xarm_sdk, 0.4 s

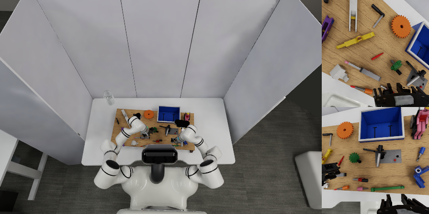R 274 -118 207, 14 16 -98, -3 -98 -17, 30. L 344 62 191, 17 -23 -96, 50 -82 28, 18. Camera -162 13 1510, 48 -2 -87, -1 -100 2
right.set_servo_cartesian([274.4, -118.5, 207.4, -170.0, -7.7, -3.3])
right.set_gripper_position(419)
left.set_servo_cartesian([344.2, 61.6, 191.4, 163.5, -1.1, 32.0])
left.set_gripper_position(256)

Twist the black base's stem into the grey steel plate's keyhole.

right.set_servo_cartesian([274.3, -118.4, 207.4, -170.0, -7.7, -3.3])
right.set_gripper_position(412)
left.set_servo_cartesian([376.1, 23.3, 175.1, 161.4, 3.0, 47.2])
